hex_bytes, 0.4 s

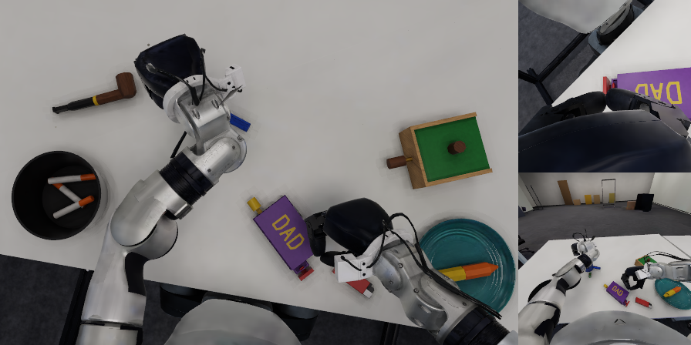R 100 656 -60, -37 75 -55, -58 27 77, 0, tips -18 77 115, -17 93 116, -53 46 56. L -105 632 199, -1 100 -1, -29 1 96, 43, tips 10 59 125, 15 118 123, 51 52 62. Camera 751, 0 99 10, 100 0 0

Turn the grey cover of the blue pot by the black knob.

800800800800800800FFF8008008008008008008008008007FA7FE8B77EC7F880D946800800800800800800800800800
